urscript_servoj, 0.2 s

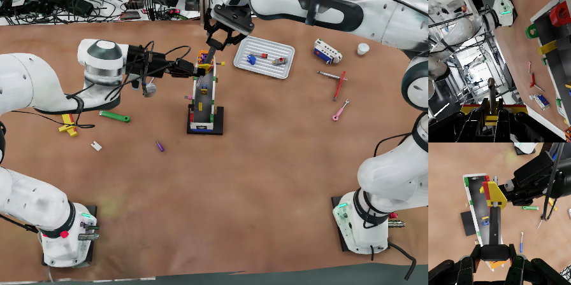R joints -13 20 63 -91 2 115 -117, 455 -19 425, -10 40 -91, 30 88 36, 48. L joints -23 -8 -15 -136 -100 124 -121, 366 32 392, -6 -96 -26, 40 21 -89, 20. Camera -271 20 1221, 43 -2 -90, -4 -100 0
servoj([-0.2239, 0.3523, 1.0994, -1.5802, 0.0343, 2.0043, -2.0399]) # right
rq_move(116) # right
servoj([-0.3953, -0.1426, -0.2608, -2.3738, -1.7459, 2.1586, -2.1136]) # left
rq_move(198) # left

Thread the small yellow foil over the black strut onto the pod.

rq_move(230) # right
servoj([-0.3984, -0.1460, -0.2658, -2.3741, -1.7449, 2.1752, -2.1258]) # left
rq_move(254) # left
